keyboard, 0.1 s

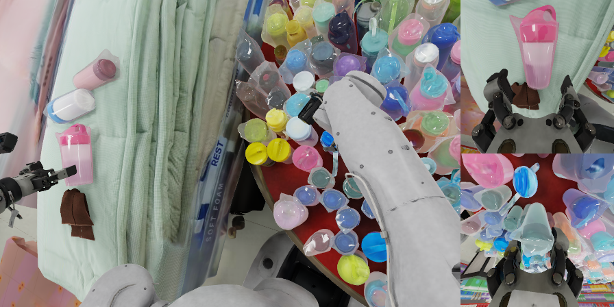R -20 739 162, 0 100 1, 64 -1 77, 56. L -695 451 85, -5 89 45, 100 4 3, 96. Camera 977, -43 88 18, 90 44 0

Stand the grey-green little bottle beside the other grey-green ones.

R> f14 x20 L> f6 w3
